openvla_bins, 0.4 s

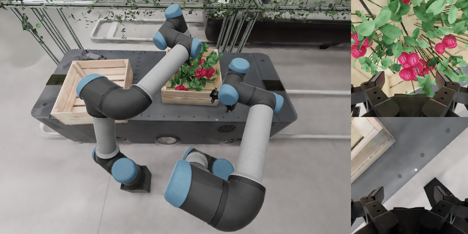R 250 -59 844, -3 51 86, 72 61 -34, 85. L 109 -353 902, 42 43 79, 46 -86 22, 84. Camera 832, 2 -51 -86

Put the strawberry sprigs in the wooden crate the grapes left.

128 128 128 128 128 128 255 128 128 128 128 128 128 255
